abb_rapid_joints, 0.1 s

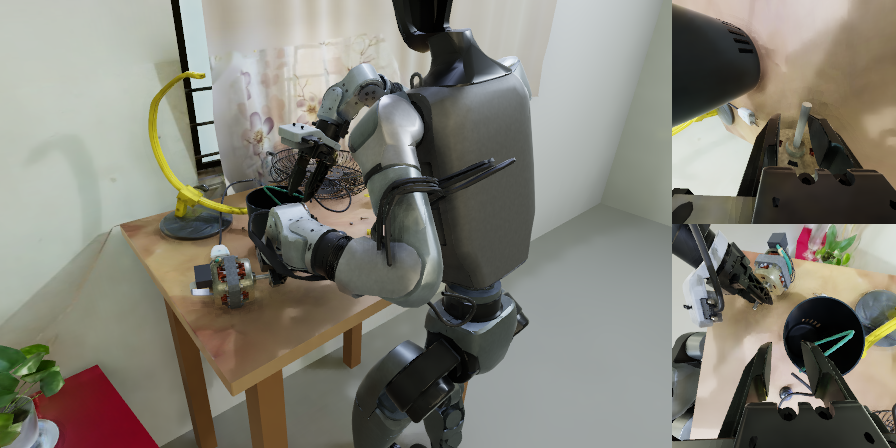R joints -86 -6 46 -9 31 83 38, 202 135 135, -5 58 -82, 99 11 2, 31. L joints 33 27 30 -38 49 -26 -54, 147 232 34, 56 -12 -82, -79 22 -57, 29. Camera -402 533 461, 69 -55 -47, -62 -78 0
T_ROB_R: MoveAbsJ [-86.1,-5.6,46.4,-8.9,30.8,83.1,38.2], vmax, fine, tool0;
T_ROB_R: g_MoveTo 31.2;
T_ROB_L: MoveAbsJ [32.8,26.6,29.9,-37.7,49.4,-26.2,-54.1], vmax, fine, tool0;
T_ROB_L: g_MoveTo 28.8;

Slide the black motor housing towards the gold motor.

T_ROB_R: MoveAbsJ [-87.0,-5.7,45.5,-9.2,30.8,82.0,38.6], vmax, fine, tool0;
T_ROB_R: g_MoveTo 30.4;
T_ROB_L: g_MoveTo 30.3;
